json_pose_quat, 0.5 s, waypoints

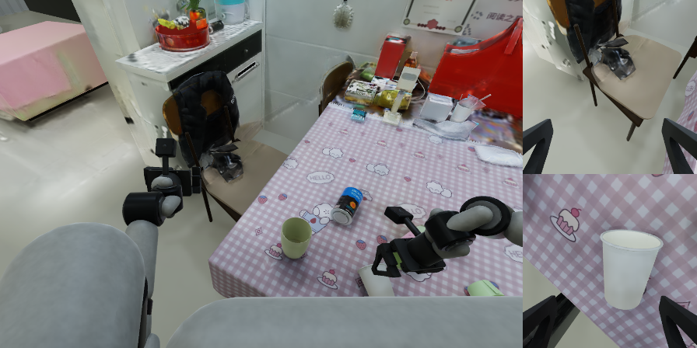R 318 -236 125, 6 29 -96, 20 -94 -27, 83. L 557 280 194, 87 1 -50, 0 -100 -1, 89. Base. Camera 62 58 698, 70 0 -72, 0 -100 0
{"right": {"position": [0.318, -0.236, 0.125], "rotation": [0.143, -0.984, -0.096, -0.046], "gripper": 0.083}, "left": {"position": [0.557, 0.280, 0.194], "rotation": [0.005, -0.866, 0.003, -0.500], "gripper": 0.089}, "base": [0.000, 0.000, 0.000]}

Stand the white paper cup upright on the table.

{"right": {"position": [0.322, -0.260, 0.109], "rotation": [0.131, -0.988, -0.076, 0.033]}, "left": {"position": [0.557, 0.280, 0.193], "rotation": [0.006, -0.866, 0.004, -0.499]}}
